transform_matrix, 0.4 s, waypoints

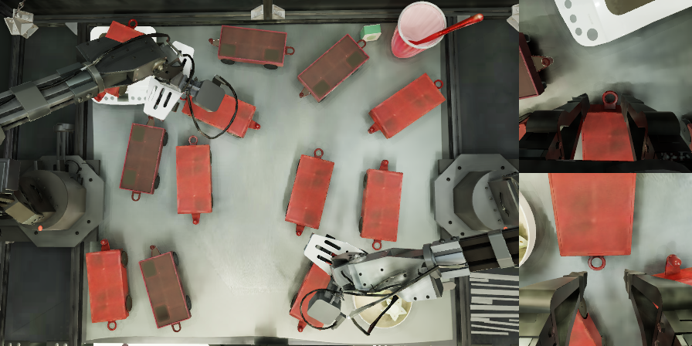R -106 -144 66, 0 3 -100, 45 89 3, 35. L 232 196 60, -2 2 -100, 93 -37 -2, 34. Camera 2 -6 850, 7 3 -100, 0 -100 -3
right matrix: -0.893 0.450 0.004 -0.106 0.450 0.893 0.026 -0.144 0.008 0.025 -1.000 0.066; gripper: 0.035
left matrix: 0.375 0.927 -0.015 0.232 0.927 -0.375 0.019 0.196 0.012 -0.021 -1.000 0.060; gripper: 0.034

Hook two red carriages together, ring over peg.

right matrix: -0.898 0.439 0.003 -0.110 0.439 0.898 0.019 -0.147 0.006 0.019 -1.000 0.065; gripper: 0.034
left matrix: 0.385 0.923 -0.006 0.235 0.923 -0.385 0.003 0.191 0.000 -0.007 -1.000 0.059
